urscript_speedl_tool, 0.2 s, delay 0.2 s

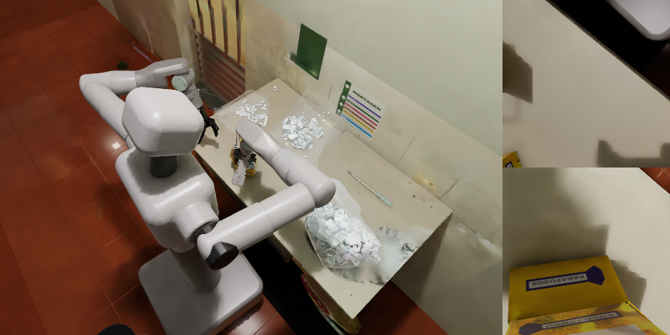R -28 1058 758, -14 94 30, -96 -20 19, 31. L -173 1025 866, 28 92 -26, -93 33 18, 60. Camera 1127, 0 83 56, 100 -1 0

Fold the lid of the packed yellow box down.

speedl(in_tool([-0.045, 0.001, -0.109, 0.50, 0.25, -0.07]), a=5) # right
rq_move(135) # right
speedl(in_tool([0.000, 0.000, 0.000, 0.00, 0.00, 0.00]), a=5) # left
rq_move(36) # left
